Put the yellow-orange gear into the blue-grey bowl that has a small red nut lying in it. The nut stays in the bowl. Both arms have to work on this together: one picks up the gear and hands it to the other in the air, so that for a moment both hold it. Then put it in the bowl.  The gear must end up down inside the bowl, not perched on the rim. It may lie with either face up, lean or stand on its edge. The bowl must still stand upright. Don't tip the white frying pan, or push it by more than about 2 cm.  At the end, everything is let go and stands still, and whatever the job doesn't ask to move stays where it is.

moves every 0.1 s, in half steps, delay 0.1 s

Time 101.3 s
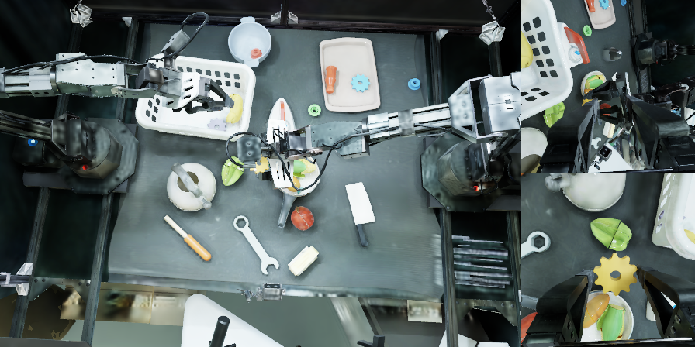C574 R499723322445584506492488599051 L486689342580560508560423479033

R505424568506510532490 L513496513502496496500
R507428572505510530490 L512498509
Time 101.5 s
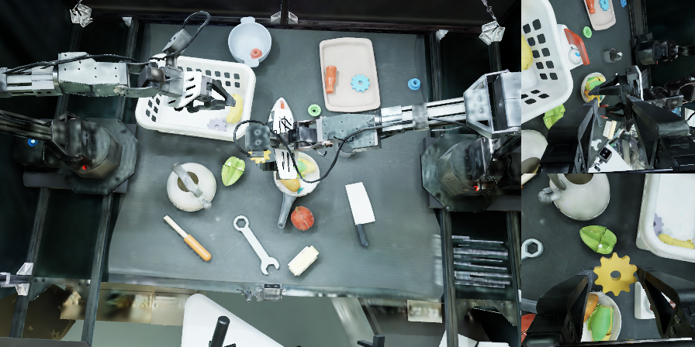C574 R499717326438578509496486599051 L486689343580559508560422479033

R507432572505510530490 L512498509
R505448554505508522490 L510496508502498496500
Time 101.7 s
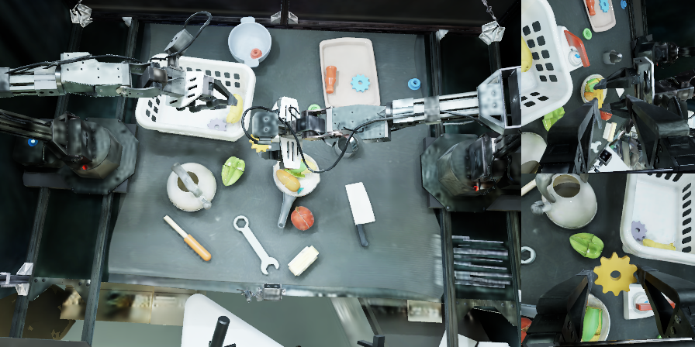C574 R500712332432573511499484599051 L487690344580559509560422479033

R504456546505506518490 L510496508
R504462542503504516490 L510496506
